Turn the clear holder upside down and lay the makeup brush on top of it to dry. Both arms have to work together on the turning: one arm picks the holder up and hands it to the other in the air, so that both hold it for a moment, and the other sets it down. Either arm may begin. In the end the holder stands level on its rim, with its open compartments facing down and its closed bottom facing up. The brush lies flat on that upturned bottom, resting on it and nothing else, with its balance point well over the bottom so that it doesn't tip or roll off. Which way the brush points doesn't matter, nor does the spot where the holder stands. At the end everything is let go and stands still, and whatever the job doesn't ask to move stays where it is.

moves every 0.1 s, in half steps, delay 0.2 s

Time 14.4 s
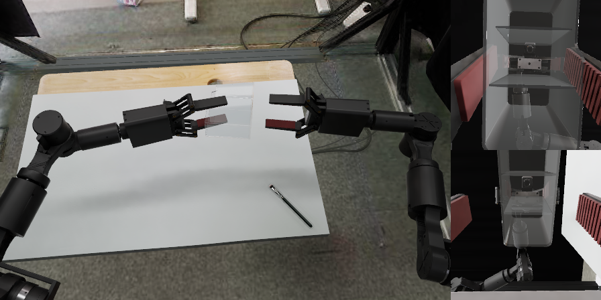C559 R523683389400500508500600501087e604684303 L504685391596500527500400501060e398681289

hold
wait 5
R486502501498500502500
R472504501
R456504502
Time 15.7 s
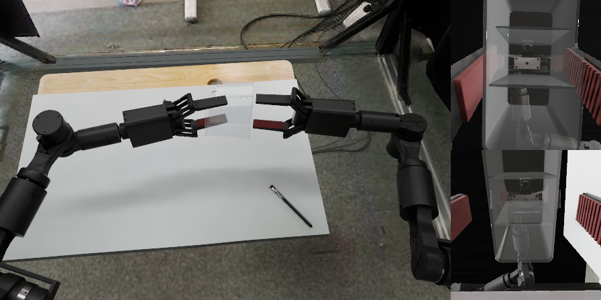C559 R514685389400500508499600499087e601683303 L504685391596500527500400501060e398681289

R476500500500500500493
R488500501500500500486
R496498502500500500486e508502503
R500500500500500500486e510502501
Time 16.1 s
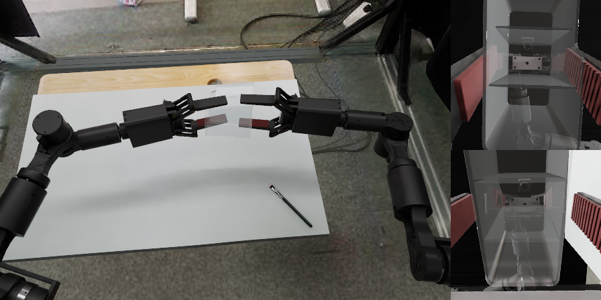C559 R508685390400500508499600499078e600682303 L504685391596500527500400501060e398681289

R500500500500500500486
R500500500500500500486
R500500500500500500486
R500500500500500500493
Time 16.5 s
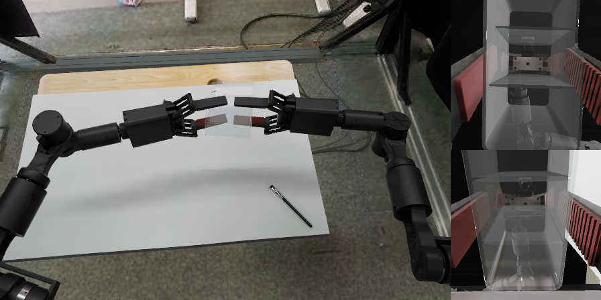C559 R507684390400500508500600499060e601682303 L504685391596500527500400501060e398681289

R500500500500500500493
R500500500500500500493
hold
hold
